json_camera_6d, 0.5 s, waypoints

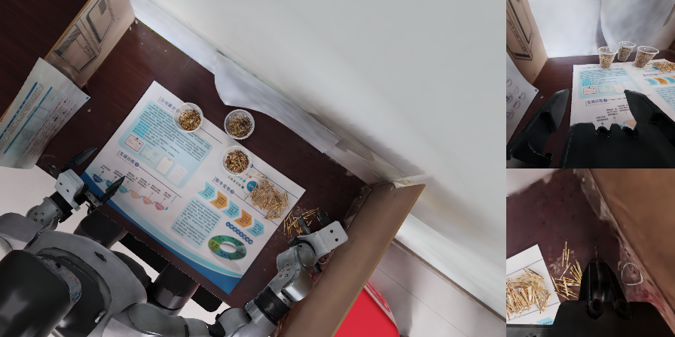R 145 146 1168, 37 -22 90, 52 85 -1, 2. L -312 -8 1118, 69 -64 35, 69 72 -5, 81. Camera 1187, -1 -8 -100
{"right": {"position": [0.145, 0.146, 1.168], "rotation": [0.770, -0.475, -0.426, 0.521, 0.853, -0.009], "gripper": 0.002}, "left": {"position": [-0.312, -0.008, 1.118], "rotation": [0.216, -0.276, -0.937, 0.695, 0.717, -0.051], "gripper": 0.081}}

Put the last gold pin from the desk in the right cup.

{"right": {"position": [0.129, 0.132, 1.142], "rotation": [0.771, -0.481, -0.417, 0.524, 0.852, -0.013], "gripper": 0.001}, "left": {"position": [-0.312, -0.008, 1.118], "rotation": [0.216, -0.276, -0.937, 0.695, 0.717, -0.051], "gripper": 0.081}}
